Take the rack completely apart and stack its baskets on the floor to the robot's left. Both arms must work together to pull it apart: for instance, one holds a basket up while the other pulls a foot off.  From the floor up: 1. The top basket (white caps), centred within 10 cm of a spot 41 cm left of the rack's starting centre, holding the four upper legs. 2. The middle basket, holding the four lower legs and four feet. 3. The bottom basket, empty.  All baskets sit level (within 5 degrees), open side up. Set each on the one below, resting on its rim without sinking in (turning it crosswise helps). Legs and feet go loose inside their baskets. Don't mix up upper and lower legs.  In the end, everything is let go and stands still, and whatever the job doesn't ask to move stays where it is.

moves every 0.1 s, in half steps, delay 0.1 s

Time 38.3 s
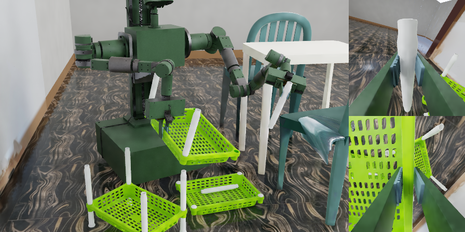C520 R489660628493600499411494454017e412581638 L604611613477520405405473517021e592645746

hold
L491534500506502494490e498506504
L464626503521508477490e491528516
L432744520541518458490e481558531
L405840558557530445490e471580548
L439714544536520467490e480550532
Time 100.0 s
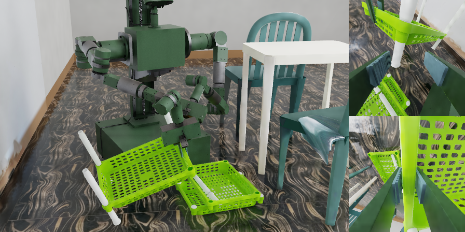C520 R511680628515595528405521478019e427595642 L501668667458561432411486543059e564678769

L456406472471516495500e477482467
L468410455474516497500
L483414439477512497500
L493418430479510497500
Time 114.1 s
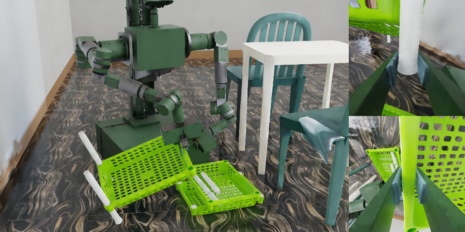C520 R511680629514595529405521478020e427595642 L504697669418538457445469577028e569683780

L498526524492468489490
L499512511495482493490
L529474527504492497490
L563444543513490498490
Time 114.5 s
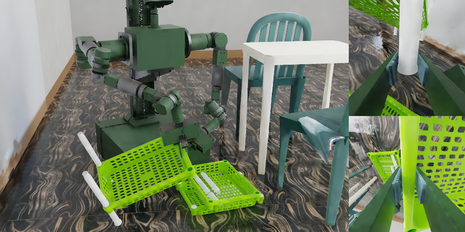C520 R511680628515595528405521478020e427594642 L505696673428541445432473569028e564689794

L542464527506494497490
L510498507
hold
hold
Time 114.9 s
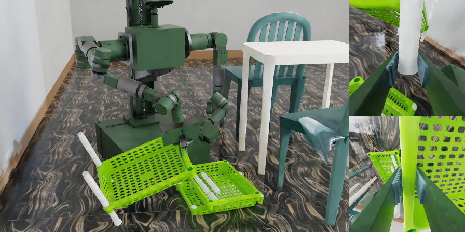C520 R511680628515595528405521478020e427594642 L511692677430544444430472566028e567689795

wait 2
L503506499503500499490e501500498
L507526495513496498490e505496491
L515550492524492497490e508494481
L527570492533488493490e510490473
L537586491541484491490e513486464
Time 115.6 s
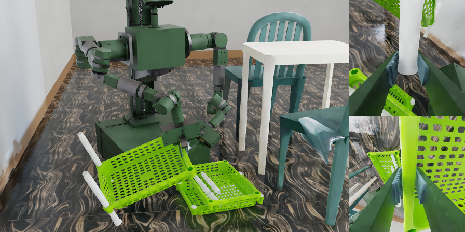C520 R511680628515595528405521478020e427594642 L515703676434555449425463556028e568687792

L550596491548480487490e516484458
L562598495550474484490e518480455
L572592498549470481490e518478455
L579586505547468480490e518478455
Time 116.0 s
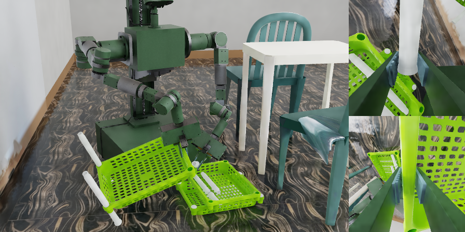C520 R511680628515595528405521478020e427594642 L527724676450579463413456524028e572684784

L585572507545464481490e517476457
L585560507538464480490e515478460
L579546509532468479490e513478464
L569532510527472480490e510482469
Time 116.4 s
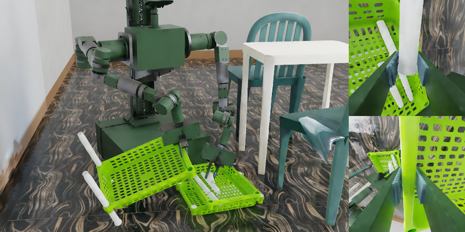C520 R511680628515595528405521478020e427594642 L545738678471593480406468488028e575680776

L554522509519478485490e508484477
L529510505509488491490e504492489
L509502500e501496494
hold
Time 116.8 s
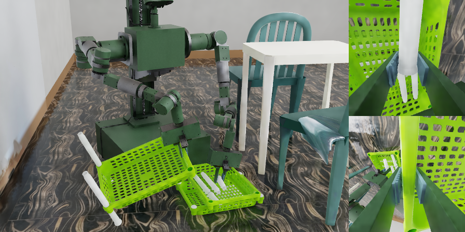C520 R511680628515595528405521478020e427594642 L553741679480597486406477475028e576677772

hold
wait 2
L504520497504498500490e498496492
L511566497511492497490e491486475
L515596501516488495490e484482466
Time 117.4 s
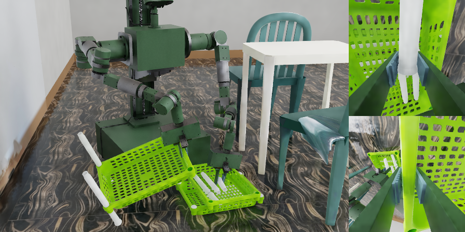C520 R511680628515595528405521478020e427594642 L554748679481598489406479472028e575676770

L512574502514492496490e484484471
L505532503505496498490e492492486
L500504500
hold
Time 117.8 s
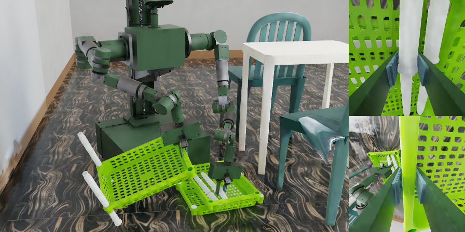C520 R511680628515595528405521478020e427595642 L555757680483598494407482467028e573674766

hold
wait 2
R491534500497502505490e507514504
R466618504491504520490e519548511
R431712515482506538490e536590522
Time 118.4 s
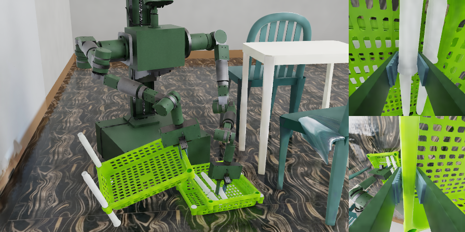C520 R508690627509596525403515480020e429601643 L555757680483598494407482467028e573674766

R399770531473502545490e542620536
R380780549469492545490e541636550
R378760561467484539490e539636562
R400714566470478527490e530620566
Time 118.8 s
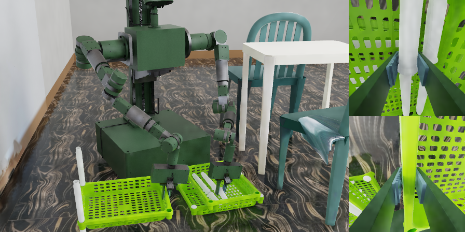C520 R484747636478597502405479478020e436623652 L555758680483598494407482467028e573674766

R427660563477478517490e522596560
R461590543488484509490e513558539
R487534520498492504490e505522516
R498506504
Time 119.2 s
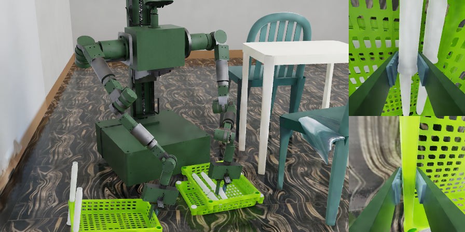C520 R474769645470595488410468471020e440639661 L555758680483598494407482467028e573674766

hold
hold
hold
R500500500500500500528
R500500500500500500528
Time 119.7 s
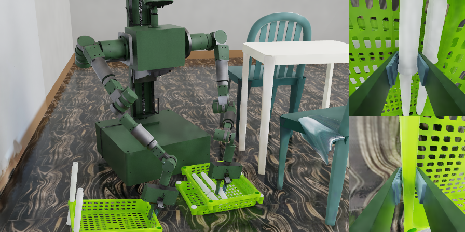C520 R474769644470595488410468471028e440639661 L555758680483598494407482467028e573674766

R500500500500500500518
hold
hold
hold
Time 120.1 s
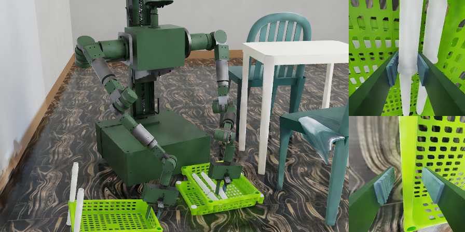C520 R474769644470595488410468471047e441638660 L555758680483598494407482467028e573674766

R506478501500500500520
R514454503500500500520
R519444503498500499507
R518448505
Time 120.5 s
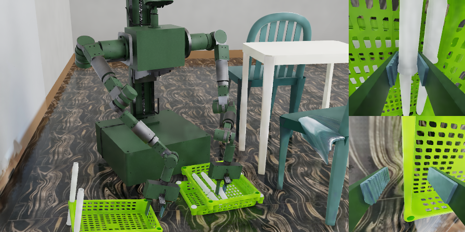C520 R477762645471595488410468470067e441634658 L555758680483598494407482467028e573674766

R511470501
R503490499
hold
hold
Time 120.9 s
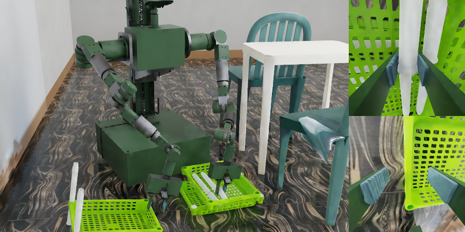C520 R479757645471595487410468470067e441630656 L555758680483598494407482467028e573674766

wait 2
R501500494500496500500e500500500
R504500475495484497500e502492496
R510498453489468494500e502480492
R516494433485450494500e500472488
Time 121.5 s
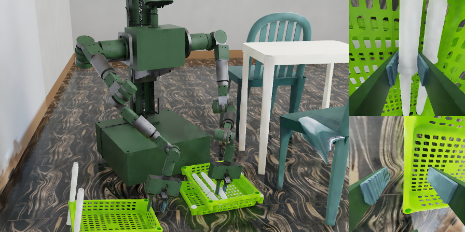C520 R479758640475595480414469461067e441627655 L555758680483598494407482467028e573674766

R520488422482436495500e501464485
R523482417483424498500e501454482
R521476420484414500500e499448481
R515474431485404503500e497440480
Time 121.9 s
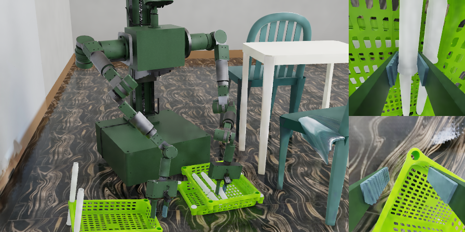C520 R484754624495591459447463424067e441618652 L555758680483598494407482467028e573674766

R503472445487396511500e499436481
R484472462490396518500e500434484
R460474478495394522500e497430485
R432476495501400528500e497430489
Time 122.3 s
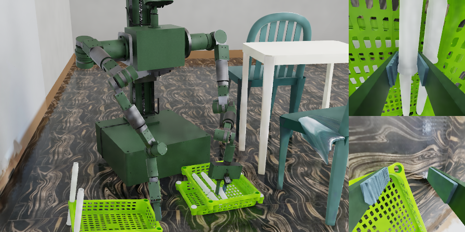C520 R481749615518589459522455413067e441605649 L555758680483598494407482467028e573674766

R403474507505404532500e498430492
R378472515511410534500e497432494
R354468521515420535500e496436495
R349458523518430535500e495440497
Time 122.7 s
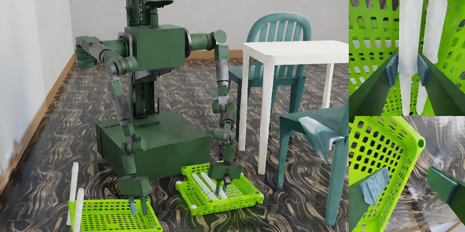C520 R455743619516596479582475449067e440591647 L555758680483598494407482467028e573674766

R349452523519440533500e496446500
R358450523519452528500e495454502
R383454518517466523500e496464503
R414462515513476518500e498474504
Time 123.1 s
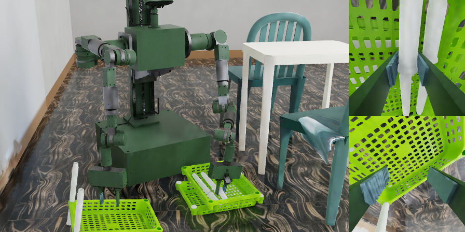C520 R425733624499600496598500482067e439581647 L555758680483598494407482467028e573674766

R451476507506486510500e499484502
R483492502503496504500e500494500
hold
hold
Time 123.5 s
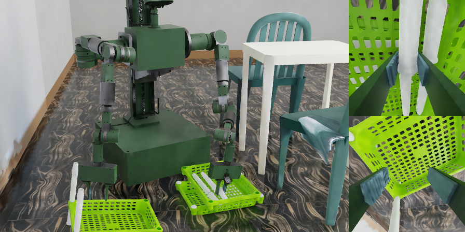C520 R418730625494600499599506488067e439578647 L555758680483598494407482467028e573674766

hold
hold
R487508495500492500500e481506489
R450530482503472499500e442526468
R410552469503454499500e403548452
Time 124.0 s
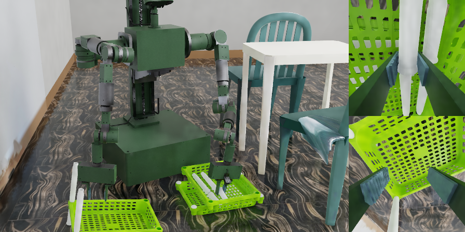C520 R415733623495600499600505499067e432581644 L555758680483598494407482467028e573674766

R382562466500448500500e383558452
R379554471500454500500e388552464
R411534479501472503500e420534479
R463514496501490503500e470514493
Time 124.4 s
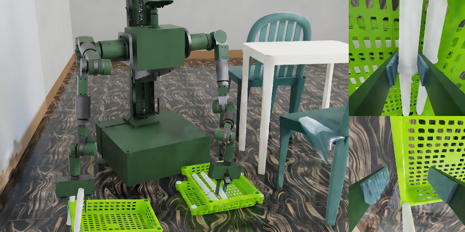C520 R391744616494600498595507530067e414589637 L555758680483598494407482467028e573674766

R493504501
hold
hold
hold
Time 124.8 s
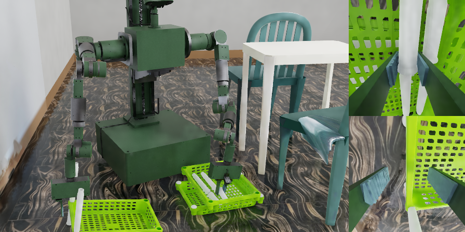C520 R391744617494600498594507532067e411592636 L555758680483598494407482467028e573674766

R502512501
R504524502
R503528504
R502528505
R501528503
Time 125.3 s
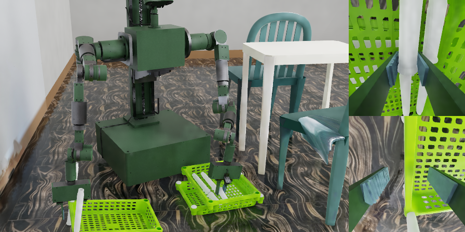C520 R391749617494600497594507533067e411596636 L555758680483598494407482467028e573674766

R500528504498502499500
R502528505
R501516503
R499504502500500500460
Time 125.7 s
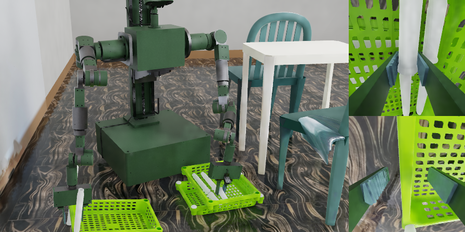C520 R391754618494600497594507532067e412600636 L555758680483598494407482467028e573674766

R500500500500500500460
R500500500500500500460
R500500500500500500468
R500500500500500500480
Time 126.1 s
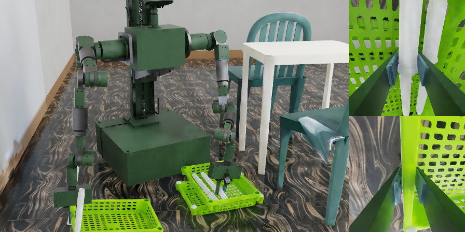C520 R391755618494600497595507532019e412601636 L555758680483598494407482467028e573674766

R500500500500500500482
R500500500500500500482
R500500500500500500482
R500484500
R500468500
R501450498
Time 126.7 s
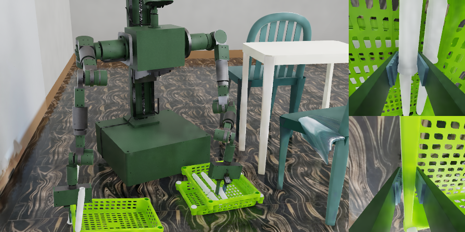C520 R392751618494600497595506532019e412597636 L555758680483598494407482467028e573674766

R501436498
R502424496
R501418498
R501450498
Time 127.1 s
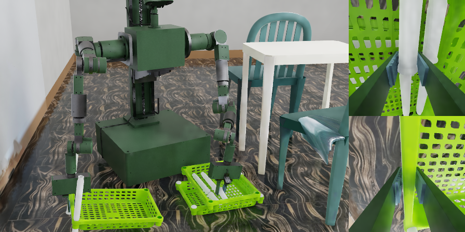C520 R391736618494600497595506531019e412585637 L555758680483598494407482467028e573674766

R502486496
hold
hold
hold
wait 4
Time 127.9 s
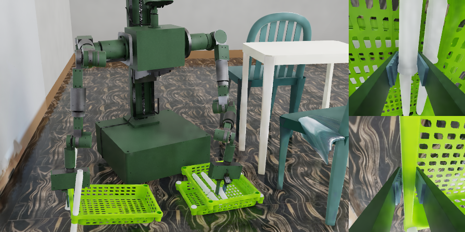C520 R391734617494600497595507531019e411581637 L555758680483598494407482467028e573674766

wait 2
R505500498501502498490e498500499
R521504495498508495490e498500499
R541508492493514492490e500502500
R561510492492522486490e500502500
R578510490489530483490e498504499
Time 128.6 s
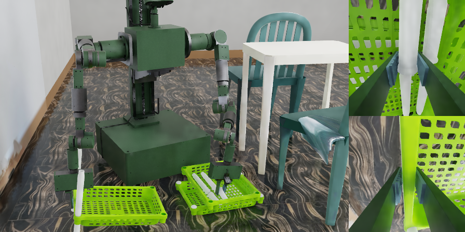C520 R400736617500600494598501522019e411581637 L555758680483598494407482467028e573674766

R589508487488538480490e498506499
R597506485487542477490e498506499
R601502482486548476490e498508499
R605496482488556475490e498508499
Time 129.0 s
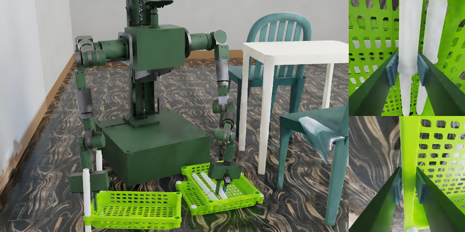C520 R421737613513597481598485491019e411583637 L555758680483598494407482467028e573674766

R599492486492562477490e498508499
R592488493495568479490e498508499
R589484500498572478490e500508500
R580482512503574481490e500510500
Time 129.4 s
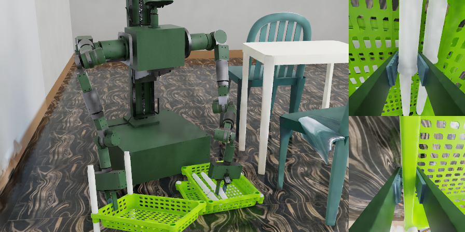C520 R439735611517594470582470451019e411584637 L555758680483598494407482467028e573674766

R570480527508572486490e500510500
R566478543514574487490e502510501
R561476556519572490490e502510501
R557472574523570495490e502510501
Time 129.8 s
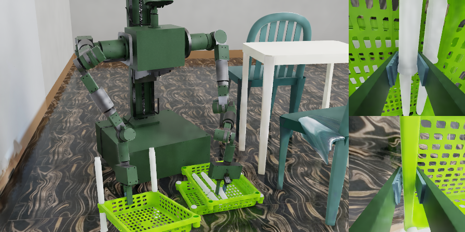C520 R456730620508595471533470411019e411587637 L555758680483598494407482467028e573674766

R555466591530566498490e502510501
R557460604535560499490e502508501
R560448612538556502490e504508502
R559438618541550504490e504508502
